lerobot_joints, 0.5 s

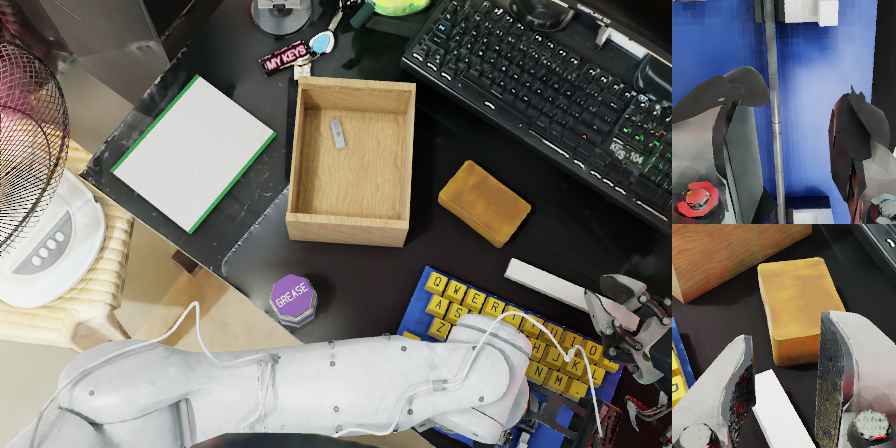R joints -64 -26 25 -74 -50 -24 -50, 411 -261 139, 64 77 -4, 77 -64 0, 22. L joints 42 -99 -12 -72 55 -31 -69, 249 -187 74, -9 -31 -95, -97 26 0, 21. Camera 186 4 1079, 25 4 -97, 17 -98 0
{"right_j1.pos": -64.1, "right_j2.pos": -26.5, "right_j3.pos": 25.4, "right_j4.pos": -74.2, "right_j5.pos": -50.4, "right_j6.pos": -24.1, "right_j7.pos": -49.6, "right_grip.pos": 18, "left_j1.pos": 42.1, "left_j2.pos": -99.1, "left_j3.pos": -12.0, "left_j4.pos": -71.7, "left_j5.pos": 54.7, "left_j6.pos": -30.6, "left_j7.pos": -69.1, "left_grip.pos": 18}

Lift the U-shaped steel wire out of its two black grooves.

{"right_j1.pos": -64.1, "right_j2.pos": -26.5, "right_j3.pos": 25.4, "right_j4.pos": -74.2, "right_j5.pos": -50.4, "right_j6.pos": -24.1, "right_j7.pos": -49.6, "right_grip.pos": 18, "left_j1.pos": 42.2, "left_j2.pos": -96.1, "left_j3.pos": -11.5, "left_j4.pos": -70.0, "left_j5.pos": 56.4, "left_j6.pos": -33.0, "left_j7.pos": -64.6, "left_grip.pos": 17}
